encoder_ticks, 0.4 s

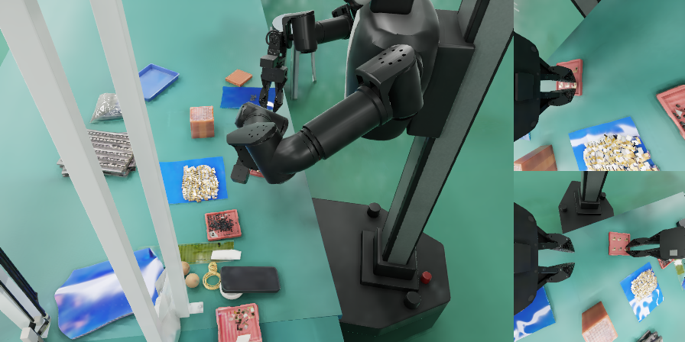R joints -6 -51 26 -130 18 53 75, 335 -197 88, 5 37 -93, 99 -15 0, 24. L joints -73 37 -104 -110 -142 -48 26, 334 31 20, -6 -34 -94, 99 -15 -1, 12. Camera 159 1028 1083, 12 -68 -73, -98 -18 0
1976,1470,2346,568,2257,2654,2900,24,1219,2474,870,793,434,1497,2338,12

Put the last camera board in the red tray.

1976,1470,2346,568,2257,2654,2900,25,1221,2477,872,791,436,1496,2335,25
